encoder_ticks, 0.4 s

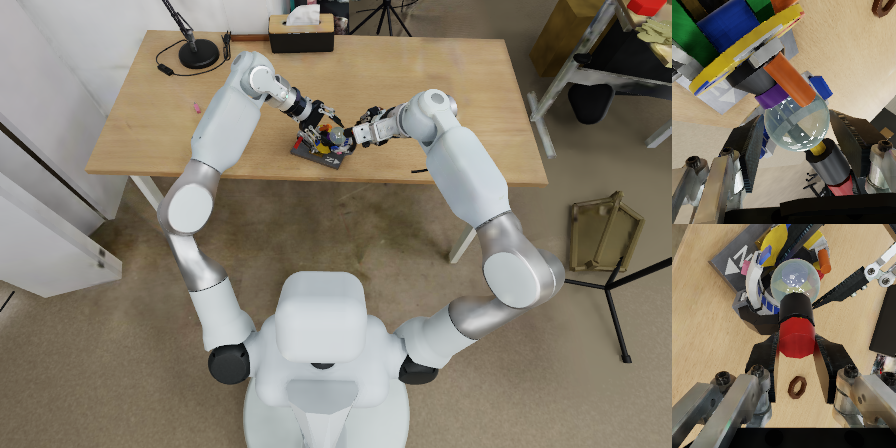R joints -76 -65 63 80 68 6 -56, 566 -86 133, 56 41 -72, 65 33 68, 25. L joints 109 74 -85 -45 102 22 -83, 588 -27 92, 5 -67 -74, 64 -55 54, 50. Camera -131 -18 877, 48 -1 -88, 0 -100 1
1180,1311,2769,2964,2824,2114,1413,25,3287,2894,1081,1532,3210,2296,1108,50

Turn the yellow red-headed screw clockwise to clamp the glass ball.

1178,1310,2771,2964,2823,2116,1414,13,3286,2894,1081,1532,3210,2296,1108,63
